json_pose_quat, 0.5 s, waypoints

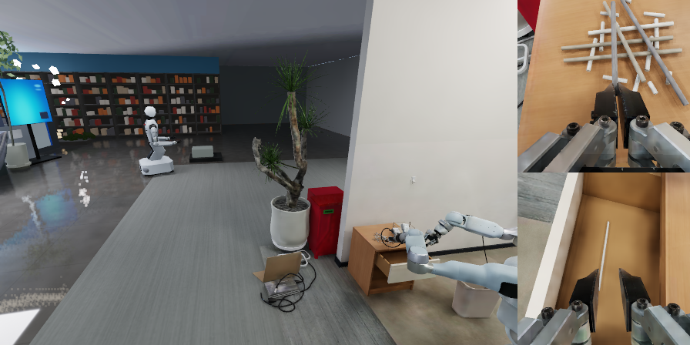R 582 56 421, 11 64 -76, 97 11 23, 18. L 720 223 408, 77 -2 -64, -13 -98 -13, 3. Camera -629 1500 1481, 93 -20 -32, -22 -98 0
{"right": {"position": [0.582, 0.056, 0.421], "rotation": [0.172, -0.595, -0.726, -0.299], "gripper": 0.018}, "left": {"position": [0.720, 0.223, 0.408], "rotation": [0.032, -0.900, 0.085, -0.425], "gripper": 0.003}}

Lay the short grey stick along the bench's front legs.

{"right": {"position": [0.636, 0.067, 0.480], "rotation": [0.148, -0.519, -0.764, -0.354]}, "left": {"position": [0.674, 0.222, 0.416], "rotation": [0.029, -0.800, 0.372, -0.471], "gripper": 0.000}}
